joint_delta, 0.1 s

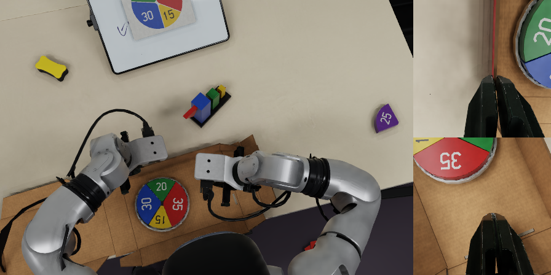R joints -51 -55 41 -31 60 74 13, 239 -55 52, 18 49 -85, 94 -34 0, 0. L joints -86 43 -83 10 -26 48 -59, 309 96 46, 0 -15 -99, -100 -2 0, 3. Camera 63 10 929, 29 -8 -95, -27 -96 0

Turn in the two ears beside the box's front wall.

R456423545547433418643500 L500500500500500500500497
